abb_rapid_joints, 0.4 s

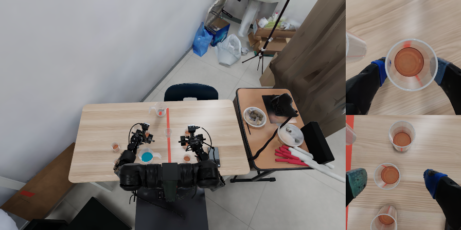R joints 2 22 -20 103 19 -19 -61, 312 -140 137, 57 4 -82, 9 -100 1, 70. L joints -25 -24 36 54 -30 -10 31, 378 150 44, 53 -23 -82, -40 -91 -1, 50. Camera -171 5 1276, 50 -3 -87, -3 -100 2
T_ROB_R: MoveAbsJ [2.2,22.3,-20.1,103.4,19.1,-18.7,-60.7], vmax, fine, tool0;
T_ROB_R: g_MoveTo 70.0;
T_ROB_L: MoveAbsJ [-25.3,-24.2,35.8,54.1,-29.8,-9.8,30.5], vmax, fine, tool0;
T_ROB_L: g_MoveTo 49.6;

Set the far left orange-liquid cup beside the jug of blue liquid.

T_ROB_R: g_MoveTo 69.7;
T_ROB_L: MoveAbsJ [-22.3,-24.6,35.5,62.8,-30.2,-5.6,35.4], vmax, fine, tool0;
T_ROB_L: g_MoveTo 47.4;
